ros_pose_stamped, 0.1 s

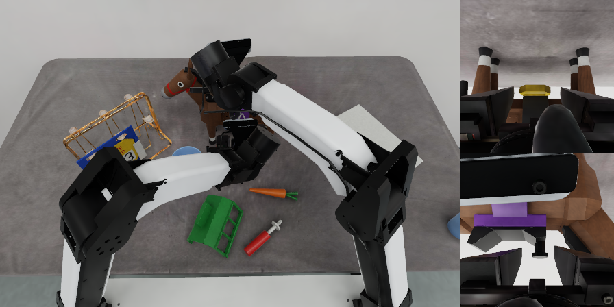R 476 4 219, 76 -1 -65, 1 100 -1, 40. L 415 -26 86, 82 1 -57, -1 100 0, 60. Camera -5 8 695, 52 -1 -85, -1 -100 0
right_pose: {position: {x: 0.4763, y: 0.0037, z: 0.2189}, orientation: {x: 0.001, y: 0.908, z: -0.005, w: 0.419}}
right_gripper: {position: 0.0401}
left_pose: {position: {x: 0.4150, y: -0.0262, z: 0.0855}, orientation: {x: -0.005, y: 0.886, z: 0.004, w: 0.464}}
left_gripper: {position: 0.0604}

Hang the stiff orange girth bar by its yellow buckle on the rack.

right_pose: {position: {x: 0.4829, y: 0.0049, z: 0.2160}, orientation: {x: -0.003, y: 0.907, z: 0.000, w: 0.421}}
right_gripper: {position: 0.0402}
left_pose: {position: {x: 0.4208, y: -0.0297, z: 0.0823}, orientation: {x: -0.003, y: 0.887, z: -0.003, w: 0.462}}
left_gripper: {position: 0.0605}
